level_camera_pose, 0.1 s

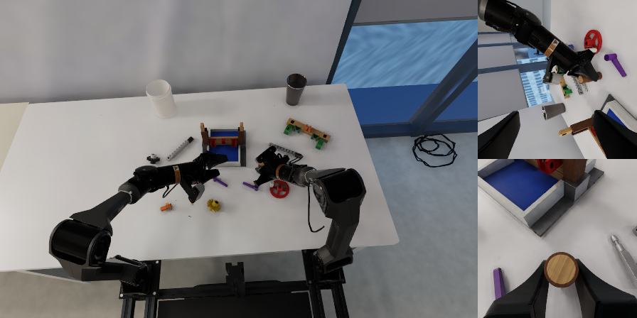R 63 945 490, -48 72 51, 74 2 67, 27. L -82 770 406, 86 36 36, -36 93 -6, 83. Camera 979, -2 87 49, 100 3 0
R516736373452572551574502567027 L479693351586536536464593494083

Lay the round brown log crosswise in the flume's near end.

R516736373452571551574502567000 L479693351586536536464593494085
